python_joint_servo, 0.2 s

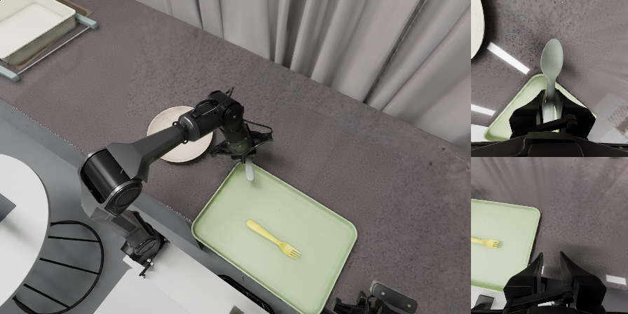R joints 64 34 -31 -34 68 60, 165 -233 91, 62 10 -77, 16 -99 0, 29. L joints -14 90 -74 -11 67 -53, 313 168 80, 14 -21 -97, 65 -72 25, 16. Camera -14 -10 802, 38 26 -89, 55 -83 0
right.servo_j([1.112, 0.592, -0.545, -0.600, 1.181, 1.042])
right.gripper.move(0.029)
left.servo_j([-0.238, 1.567, -1.289, -0.200, 1.171, -0.925])
left.gripper.move(0.016)

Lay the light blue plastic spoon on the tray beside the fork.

right.gripper.move(0.030)
left.servo_j([-0.319, 1.593, -1.308, -0.235, 1.169, -1.137])
left.gripper.move(0.000)
